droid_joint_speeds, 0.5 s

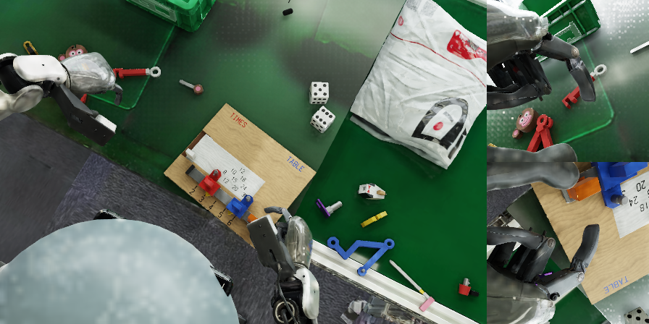R joints -4 -9 40 -85 23 -11 12, 315 -45 74, 10 83 -55, 99 -15 -4, 35, tips 93 97 104, 39 146 135, 15 103 70, -4 109 76, -20 104 68. L joints -28 56 -38 -94 -33 -31 -9, 365 363 129, -12 -4 -99, -90 43 10, 40, tips 96 -102 97, 41 -150 135, 15 -102 70, -3 -112 70, -17 -107 70. Camera 141 -94 1157, 24 13 -96, 47 -88 0

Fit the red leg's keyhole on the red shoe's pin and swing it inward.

[-0.14, -0.39, -0.05, -0.34, -0.10, 0.45, 0.21, 0.55, 0.000, 0.000, 0.000, 0.000, 0.000, 0.000, 0.000, 0.000, 0.000, 0.000, 0.000, 0.000, 0.000, 0.000, 0.000, 0.28, 0.12, -0.05, 0.14, -0.34, 0.57, 0.03, 0.58, 0.000, 0.000, 0.000, 0.000, 0.000, 0.000, 0.000, 0.000, 0.000, 0.000, 0.000, 0.000, 0.000, 0.000, 0.000]
